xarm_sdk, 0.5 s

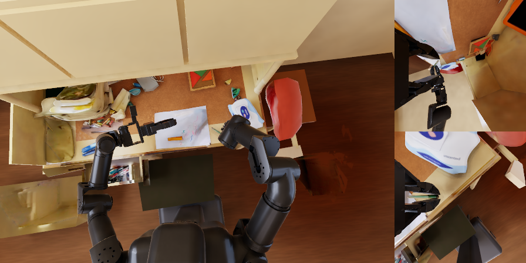R 435 -264 37, 2 1 -100, -76 65 -1, 12. L 531 -1 148, 22 -95 -22, -34 -28 90, 49. Camera 279 -84 1187, 18 -2 -98, -13 -99 0
right.set_servo_cartesian([435.4, -264.3, 37.3, -179.6, 1.4, -130.4])
right.set_gripper_position(106)
left.set_servo_cartesian([530.6, -1.2, 148.4, 103.7, -22.6, 7.4])
left.set_gripper_position(445)

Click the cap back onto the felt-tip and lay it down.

right.set_servo_cartesian([433.6, -269.3, 26.9, -180.1, 0.6, -130.5])
right.set_gripper_position(0)
left.set_servo_cartesian([530.7, -1.2, 148.4, 103.7, -22.6, 7.4])
left.set_gripper_position(453)
